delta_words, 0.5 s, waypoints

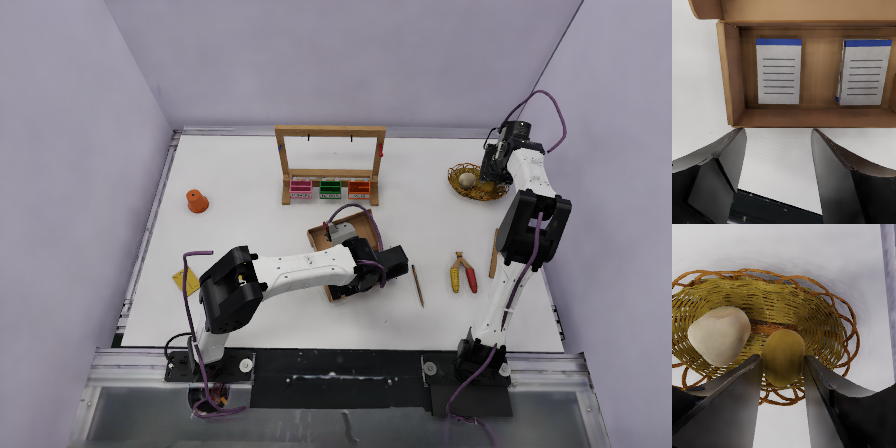R 460 896 663, 17 86 48, 96 -3 -28, 31. L 32 886 338, -19 87 46, 93 0 37, 56. Camera 974, 1 87 50, 100 -1 0

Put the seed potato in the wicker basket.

R left 1 down 13 away 14 tipaway 2 ccw 1 tipleft 1 close 10 L right 0 open 1
